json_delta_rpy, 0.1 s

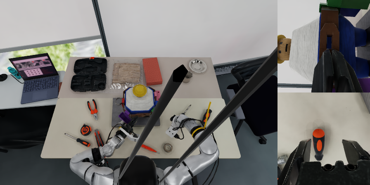R 306 -222 65, 25 -4 -97, 64 76 14, 46. L 304 8 154, 76 -64 -1, -2 -1 -100, 0. Camera -2 0 981, 49 -1 -87, -1 -100 0

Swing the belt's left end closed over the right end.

{"right": {"position": {"x": 1.6, "y": -2.4, "z": -1.1}, "rotation": {"roll": -0.5, "pitch": 0.3, "yaw": -0.2}}, "left": {"position": {"x": -3.0, "y": 0.5, "z": 0.9}, "rotation": {"roll": 0.0, "pitch": -0.1, "yaw": -0.2}}}
